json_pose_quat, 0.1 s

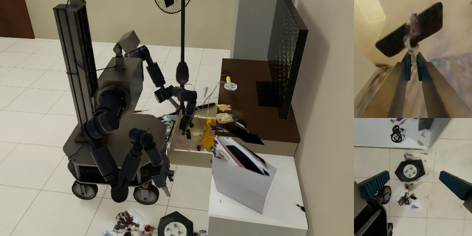R 318 -429 459, 33 0 -94, -1 -100 0, 92. L 332 179 336, -20 3 -98, -28 -96 2, 9. Camera 473 -1494 1605, -9 82 -56, 99 11 0
{"right": {"position": [0.318, -0.429, 0.459], "rotation": [0.001, 0.986, -0.005, 0.167], "gripper": 0.092}, "left": {"position": [0.332, 0.179, 0.336], "rotation": [0.002, -0.985, 0.143, 0.100], "gripper": 0.009}}

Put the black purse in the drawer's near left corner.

{"right": {"position": [0.318, -0.429, 0.458]}, "left": {"position": [0.338, 0.217, 0.331], "rotation": [0.021, -0.984, 0.151, 0.091], "gripper": 0.000}}
